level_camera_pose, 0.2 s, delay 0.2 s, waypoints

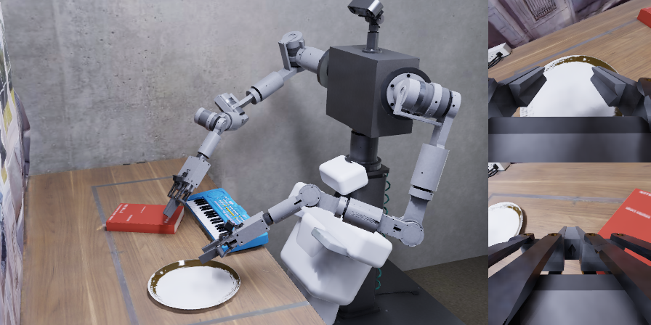R -250 784 1674, -49 71 -50, -58 16 80, 0. L -115 787 1390, -86 50 -8, 3 21 98, 67. Camera 878, 0 34 94, 100 0 0
R437696669451571450442516580000 L471697597414550492503521598067

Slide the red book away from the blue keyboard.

R425700664448572454436502577000 L463698592431571486484503599068
